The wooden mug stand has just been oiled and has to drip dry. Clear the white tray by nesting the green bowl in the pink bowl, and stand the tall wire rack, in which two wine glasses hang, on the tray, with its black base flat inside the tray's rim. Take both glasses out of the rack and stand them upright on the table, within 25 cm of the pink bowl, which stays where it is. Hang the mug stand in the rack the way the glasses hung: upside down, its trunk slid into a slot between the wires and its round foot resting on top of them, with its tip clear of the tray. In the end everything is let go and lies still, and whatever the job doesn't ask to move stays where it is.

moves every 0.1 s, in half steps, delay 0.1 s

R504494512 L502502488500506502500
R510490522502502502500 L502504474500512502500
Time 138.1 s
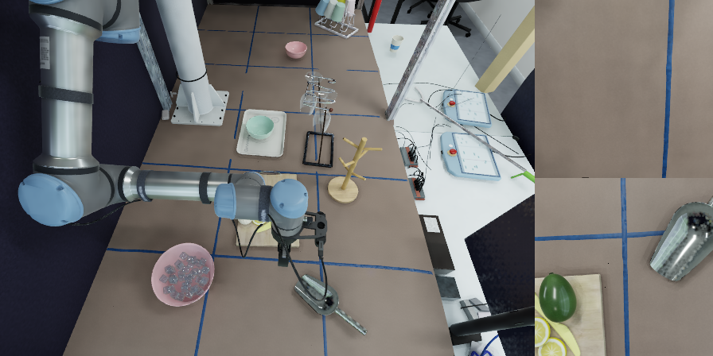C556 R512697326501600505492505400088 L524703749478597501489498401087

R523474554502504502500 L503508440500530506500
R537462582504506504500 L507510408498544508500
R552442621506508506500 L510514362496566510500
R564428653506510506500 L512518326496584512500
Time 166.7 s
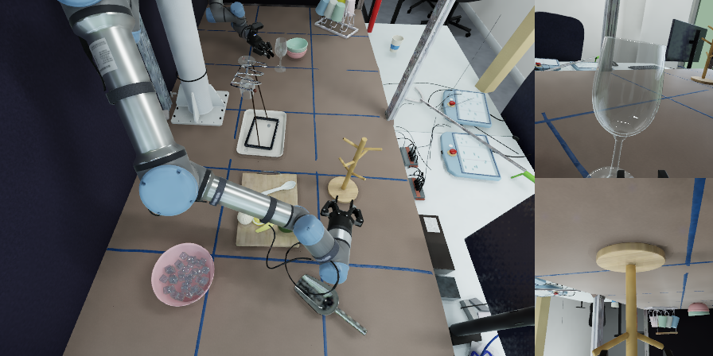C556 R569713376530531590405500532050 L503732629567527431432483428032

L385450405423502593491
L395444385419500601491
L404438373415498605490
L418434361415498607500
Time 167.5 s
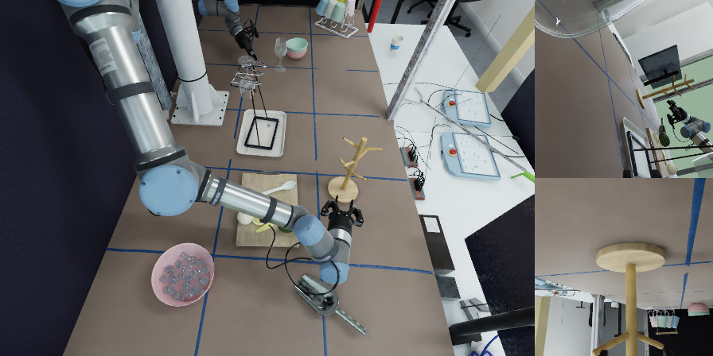C556 R569713376530531590405500532050 L480719601546520414482407469022

L468412328415504609500
L476410324417506609500
L480406322417510611500
L484404320419514611500
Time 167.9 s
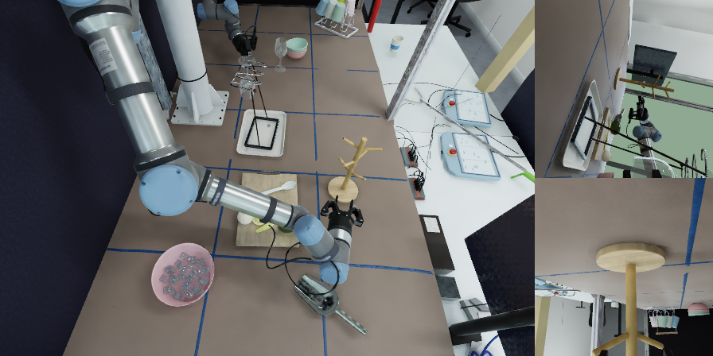C556 R569713376530531590405500532050 L476709581539508408527404503022

L486404320421516613500
L486404320425522613500
L488404320427524613500
L488408330433526607500
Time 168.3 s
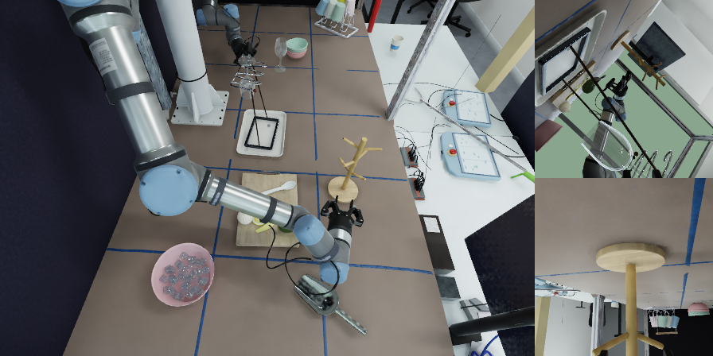C556 R569713376530531590405500532050 L474697559533493406568432528022

L490414340437528601500
L492424362447526587500
L492436382455524575500
L495450410467520556500
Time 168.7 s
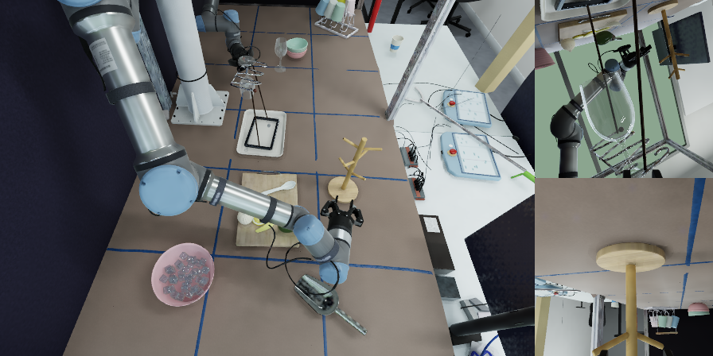C556 R569713376530531590405500532050 L472687539528481406591475532022

L497462432475516540500
L499476458484510526500
L500486476490506514500
L502494488496502508500
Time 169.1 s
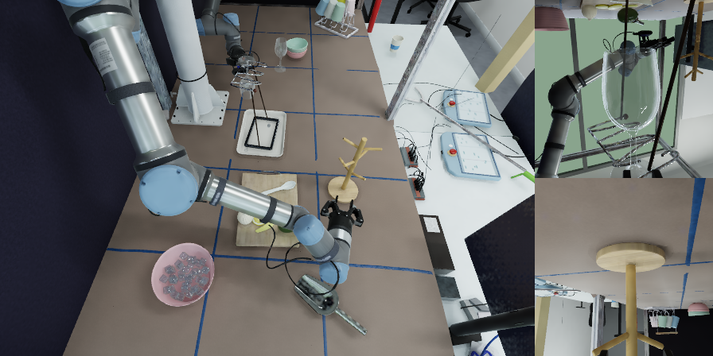C556 R569713376530531590405500532050 L471681530526475407596497527022

L502498494
hold
hold
hold
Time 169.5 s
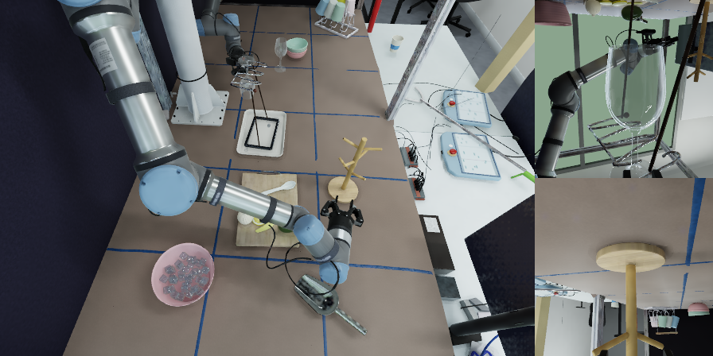C556 R569713376530531590405500532050 L472681529526474407596500526022

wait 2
R504506510 L504498490
R508512522 L506494478
R519528552 L513486448
R529542576 L521478422
R537556602 L525474408
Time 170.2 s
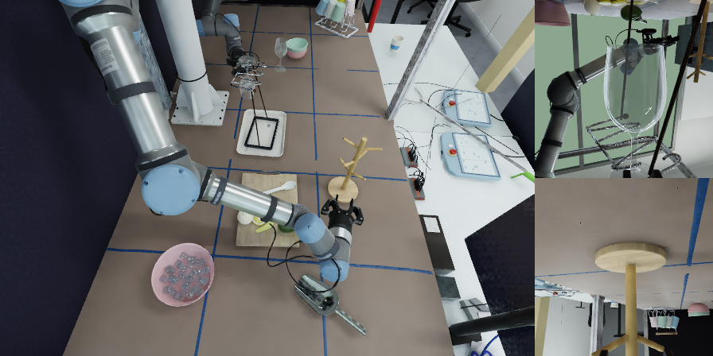C556 R570714378530531590405500532050 L472680526526475407596500527022

R544564617 L527472400
R546566627 L525474408
R546566631 L523476418
R542556621 L517480434
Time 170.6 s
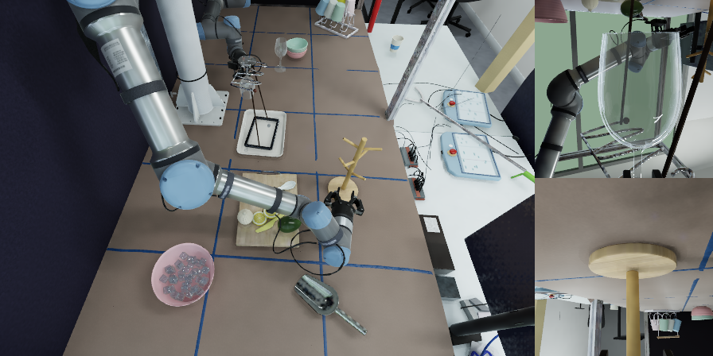C556 R575721392530531590405500532050 L475677515526475407596500527022

R537548610 L515484446
R531538594 L510488464
R527532582 L506492478
R521524564 L504496488500500500478
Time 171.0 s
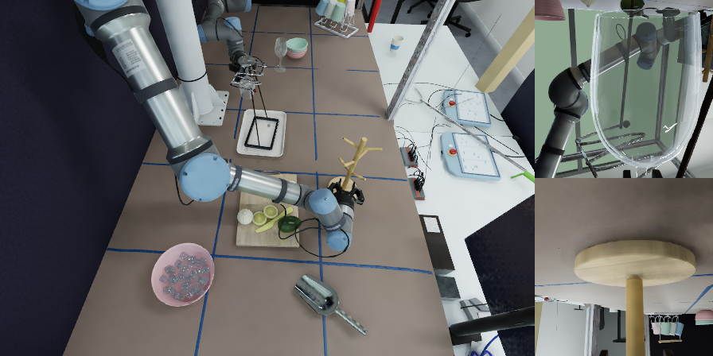C556 R579727405530531590405500532050 L477675508526475407596500527022

R517518548 L502498494500500500478
R510512532500502500460 L500498496500500500478
R506508518500502500460
R504506510500500500460 L500500500500502500491
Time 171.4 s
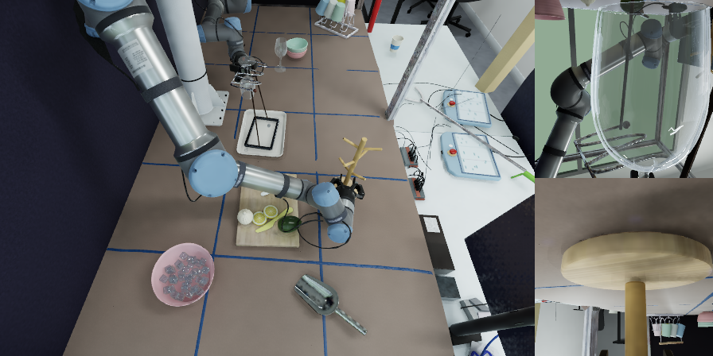C556 R581729412530531590405500532050 L478675507526475407596500527009

R502504506 L500500500500502500491
R502502504500500500464 L500500500500500500491
R500502502500500500478
R500502500500500500481
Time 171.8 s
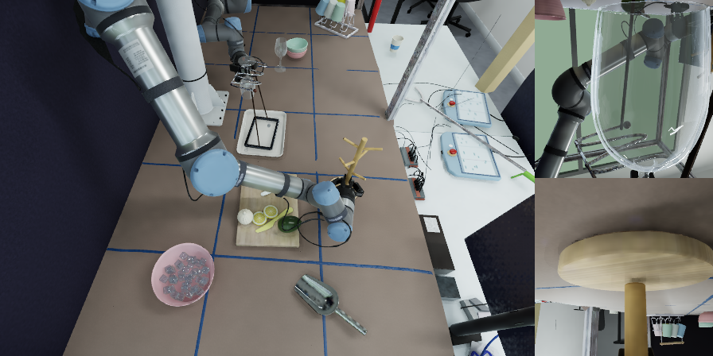C556 R582730413530531590405500532019 L478675507525475407596500526009

R500502500500500500481
R500502500500500500481
hold
hold
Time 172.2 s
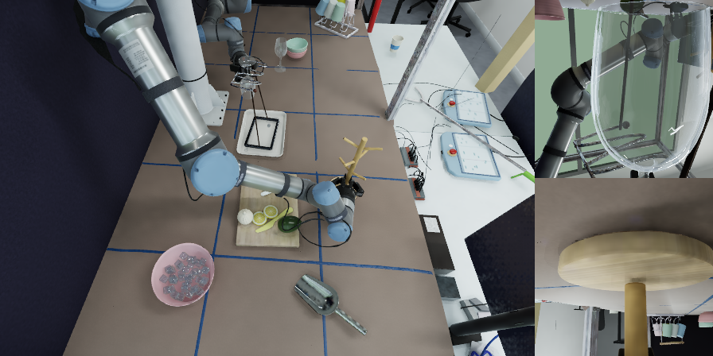C556 R582730413530531590405500532019 L478675507526475407596500527009

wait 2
R498488498 L488496502
R498476498 L480492504
R496446502500498496490 L458490509
R496418502500496494490 L438492513
R490402512502490480490 L426498523500500496491
R482398522502484468490 L420502531502500494491
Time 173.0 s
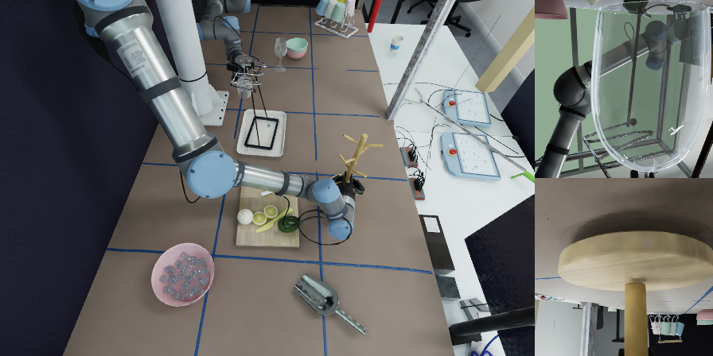C556 R582725414530530590405501531019 L473674508526475407596500527009

R469404540505476448490 L435512557508498482491
R459410555509468432490 L447522581514496472491
R447414569513462416490 L466536620521492452491
R437418579517458404490 L478546654529488434491
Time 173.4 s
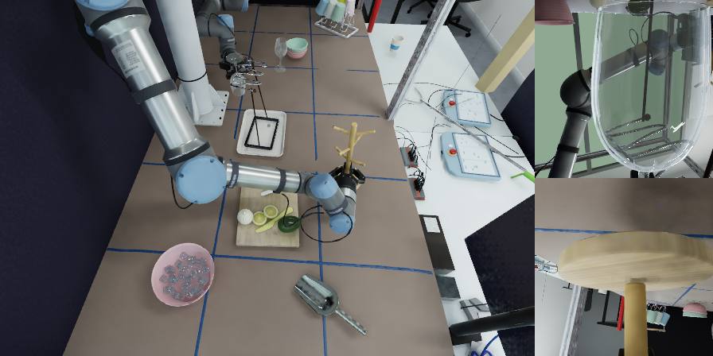C556 R579714418526524594404518522019 L465675513525476406596493527009

R429420587521458398490 L488554680537486418491
R423420589523458394490 L494558694543484403491
R419418591527462392490 L501560698547484395491
R415418591531464392490 L505560696549484391491
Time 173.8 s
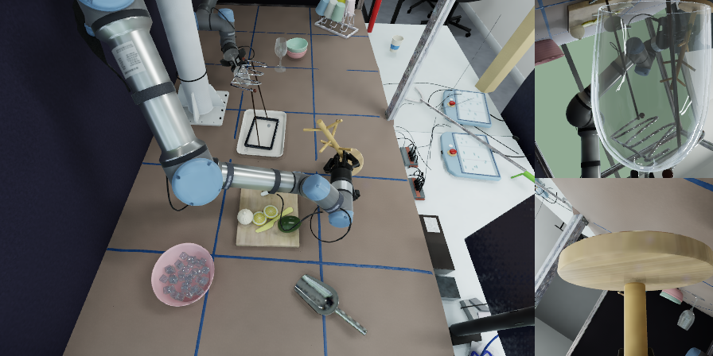C556 R571704428516508598417555509019 L463681533523481405587460529009

R411418589535466392490 L508558692549486389491
R409420587537468392490 L512558688549488387491
R407422585541470391490 L516558684549490387491
R407424585543472391490 L518556680549490387491
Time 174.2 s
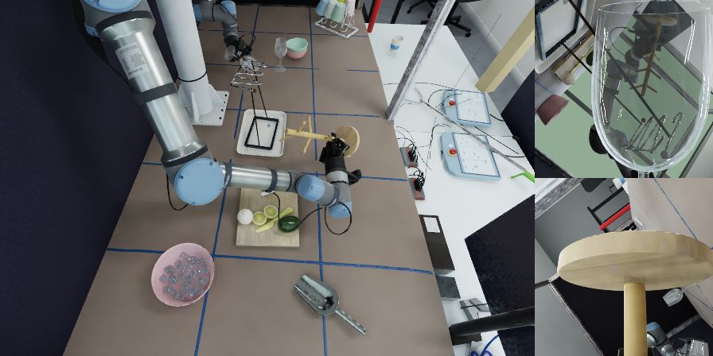C556 R561695439500491600448585508019 L463689556523490403557421521009

R405426585547474393490 L522556678551492387491
R403428585549474393490 L526556676551492387491
R399432583553474395490 L532558676553494387491
R397434581555476397490 L536560674553496389491
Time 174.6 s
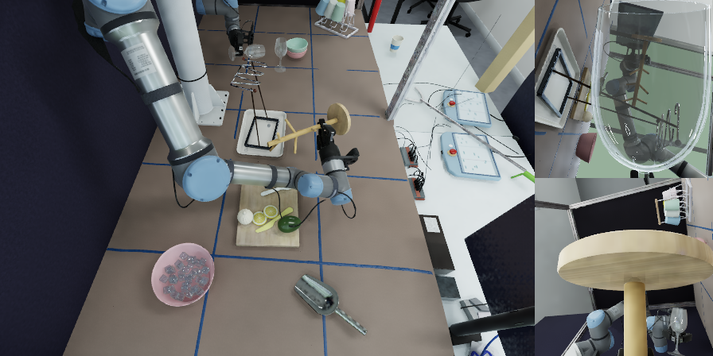C556 R549686450481477595488597521019 L466696577524500403514401504009

R395440581559476399490 L544562675555496389491
R393444579561476399490 L552566677557496389491
R391452579563476401490 L564570679559496389491
R389460579567476403490 L572574681561496391491
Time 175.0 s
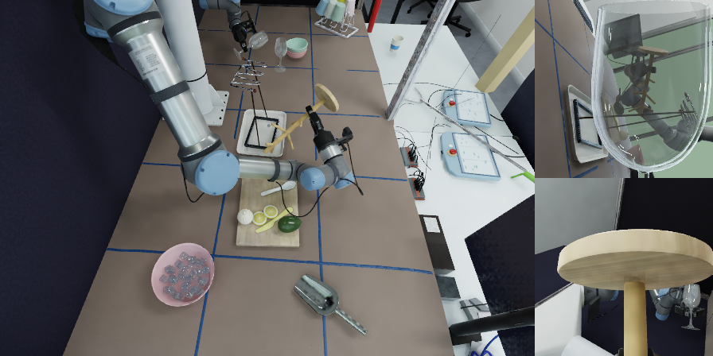C556 R537679460460468586524587543019 L470703598528509404469407482009

R385472579569478405490 L586580683563496393491
R383480580573478409490 L596584687565494393491
R381494580573478415490 L608588685565492397491
R381504578575478421490 L614590683565490401491
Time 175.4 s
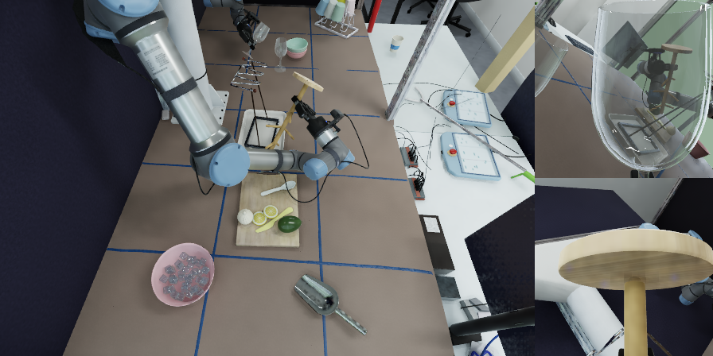C556 R523675470439467572548556567019 L480713619536519409433437461009

R389516571569480433490 L612584667559490413491
R395524565563482445490 L608576649553488423491
R413526553551486459490 L592562621543490439491
R427526543542490469490 L577550595535490452491
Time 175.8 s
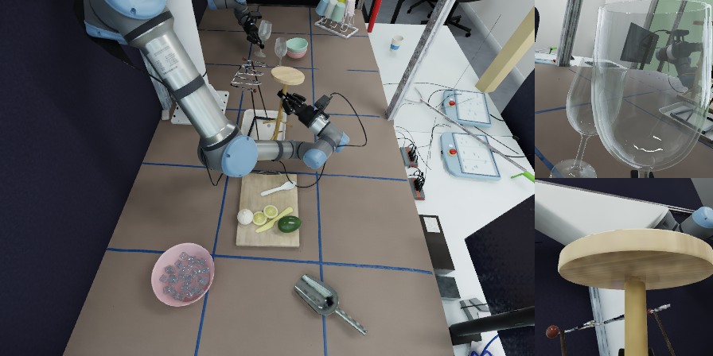C556 R510676479423469556553519583019 L493723639548525416419477447009

R450520531530494482490 L555534567524494466491
R468514518518496488490 L539522546516496478491
R482508510510498494490 L522514526510498486491
R490504504506498496490 L514506514504498492491
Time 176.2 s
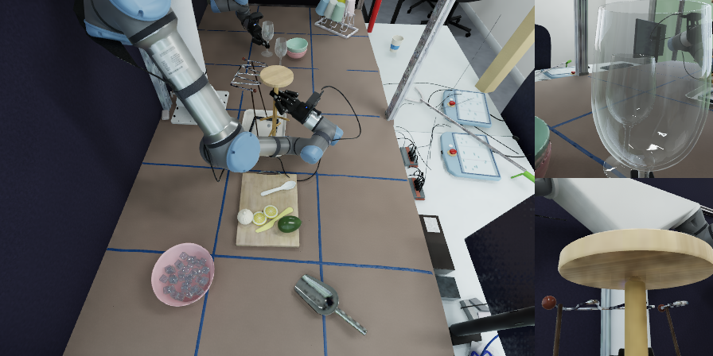C556 R503679483419469549551502586019 L500728648555526420418497443009

R496502502 L508504508
L506500504
L504500502
hold
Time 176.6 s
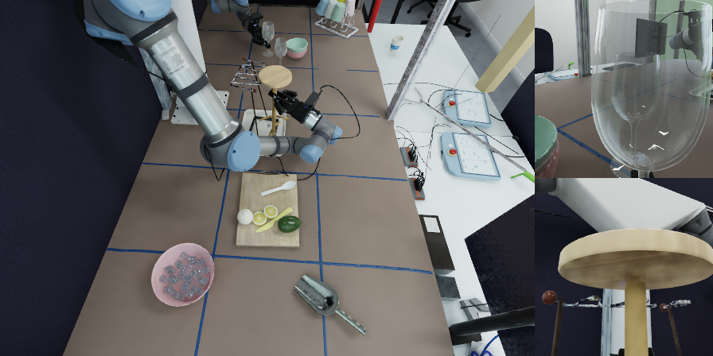C556 R502679483418469548551500586019 L501729649556526421418500442009

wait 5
R488500504 L500512500
R476500510502500500490 L500524500
R454500519504500498490 L500536502
R434502525506500498490 L500544502
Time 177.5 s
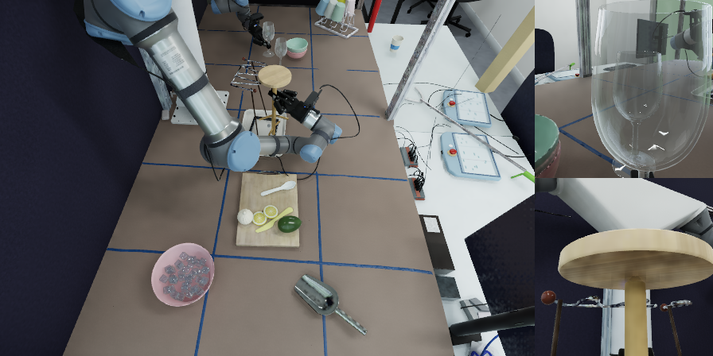C556 R501679484418469548550499586019 L501730649556525421418500442009

R426502525506500498490 L500544502
R422502523 L500542500
R424502521 L498532500
R424502517 L498524500
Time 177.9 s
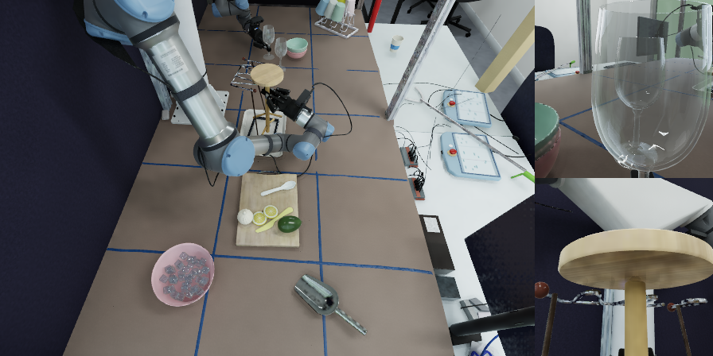C556 R493679487418469547550497586019 L502735649556525421418500442009

R428502515 L498516500
R432504513 L498510500
R448508507496500500490 L498506500500500500523
R462514502492500500490 L498504500500500500523
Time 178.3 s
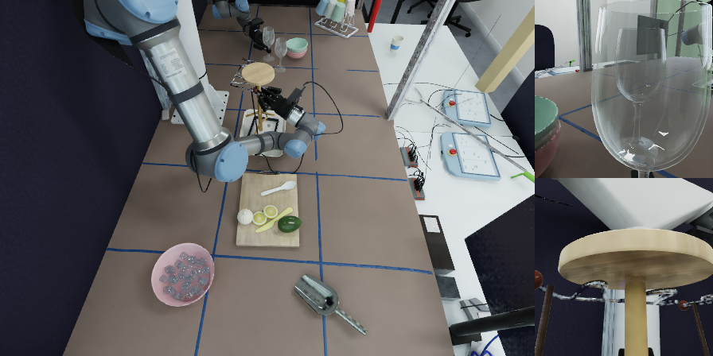C556 R485680489417469547550497586019 L502737650556525421418500442009

R476512498492500500490 L498502498500500500523
R486510498494500502490 L498502498500500500523
R492506498 L498500498500500500512
R494504498
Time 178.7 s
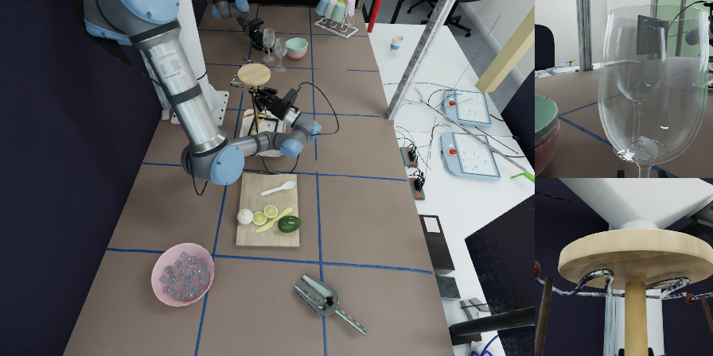C556 R481681489418470548550499586019 L501737649556525421419500442032

R496502498498500500514
R498502498498500500511
R498502500500500500511
R500500500500500500511
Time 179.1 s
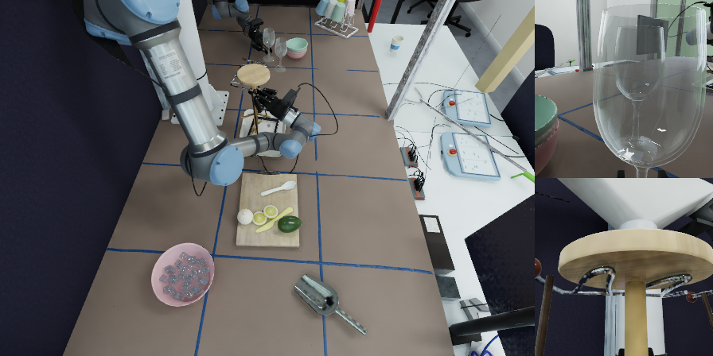C556 R481681489418470548550500586021 L501737649556525421419500442032

R500500500500500500507
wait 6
R512504494 L494498512
R524506490 L486494522
R554516473 L469486546
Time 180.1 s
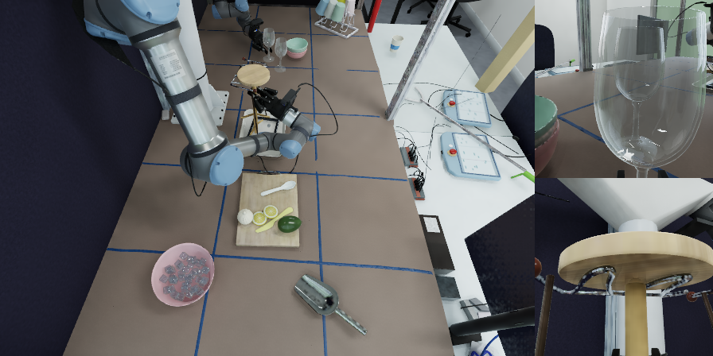C556 R481682489418470548550500586030 L501737650556525421419500442032

R582520461 L451478569
R597524453 L437472587
R605526449 L429468599
R589522455 L433470591
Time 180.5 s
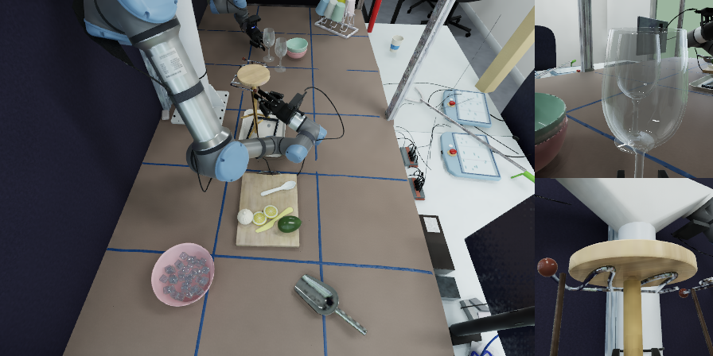C556 R489684485418470548550500586030 L496735657556525421419500442032

R574516463 L441472581
R550510475 L459480561
R530504486 L473486542
R518502492 L484492524
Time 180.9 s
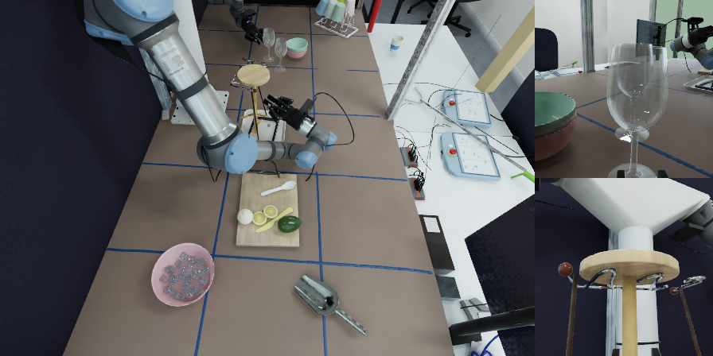C556 R498687480418470548550500586030 L489732667556525421419500442032

R510500496 L490496514
R506498498 L494500506
R504498498 L498500504
R504498498
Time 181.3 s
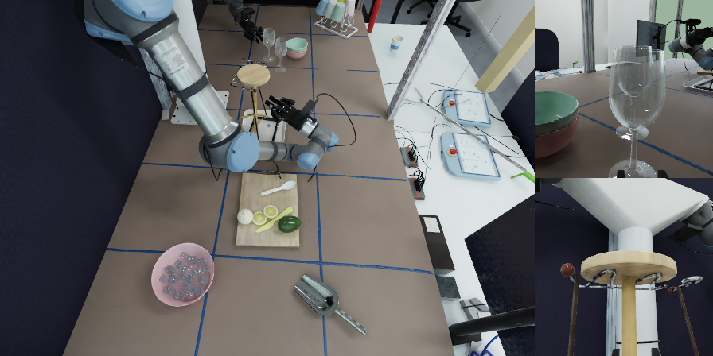C556 R499687480418470548550500586030 L487731669556525421419500442032

hold
hold
hold
hold
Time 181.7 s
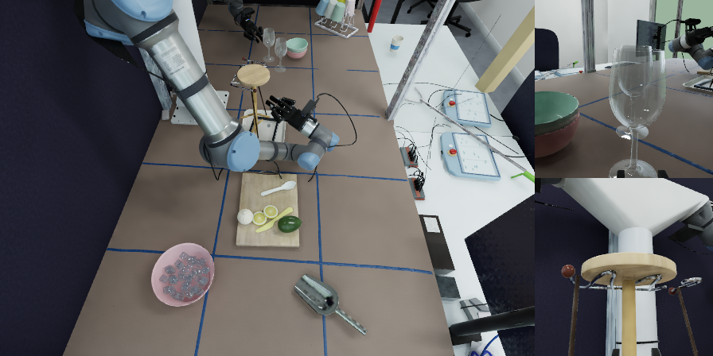C556 R500687479418470548550500586030 L487731669556525421419500442032

hold
hold
hold
hold
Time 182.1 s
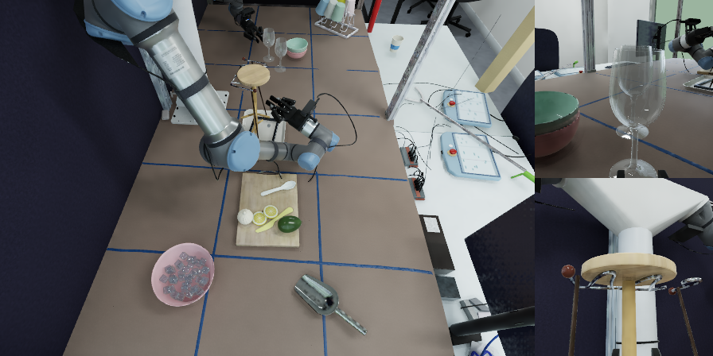C556 R500687479418470548550500586030 L487731669556525421419500442032

hold
hold
hold
hold
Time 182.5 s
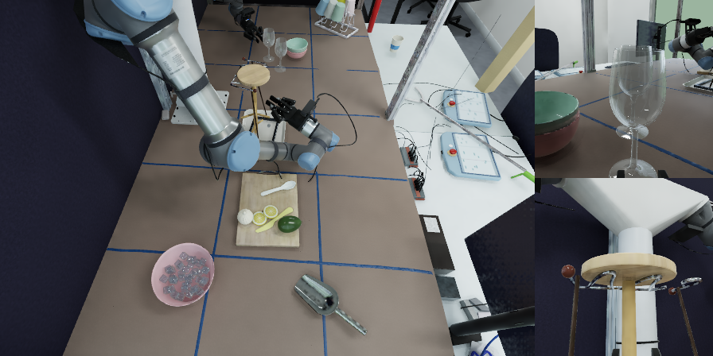C556 R500687479418470548550500586030 L487731669556525421419500442032

hold
hold
hold
hold
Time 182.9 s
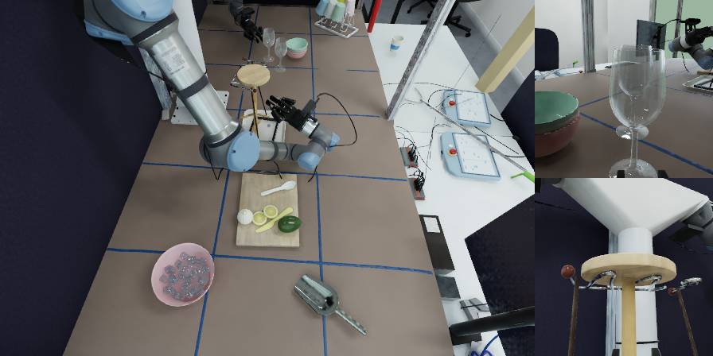C556 R500686479418470548550500586030 L487731669556525421419500442032

done
